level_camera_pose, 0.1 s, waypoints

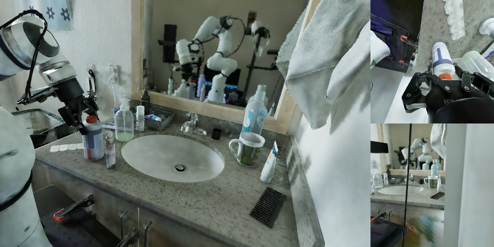R -288 297 589, 46 89 -4, 10 -1 100, 77. Camera 409, 4 39 92, 100 -10 0
R428574397546589496510499600077

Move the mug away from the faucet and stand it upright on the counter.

R428574398546589496510500599088
